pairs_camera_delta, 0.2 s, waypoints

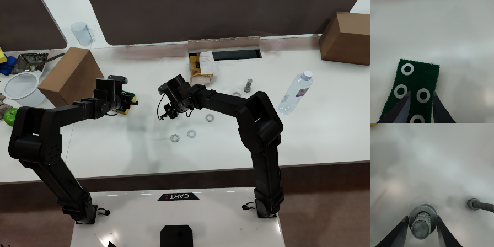R -45 -60 935, -29 9 95, 78 -55 29, 36. L -258 -104 961, 13 -23 96, 98 14 -10, 27. Camera 832, -2 -50 -87

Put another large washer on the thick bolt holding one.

R: position x=+1 y=+6 z=+9 rotation rx=-0.5 ry=+0.3 rz=-0.3 grip=-36 | L: position x=+0 y=+0 z=+0 rotation rx=-0.1 ry=-0.1 rz=+0.0 grip=+1
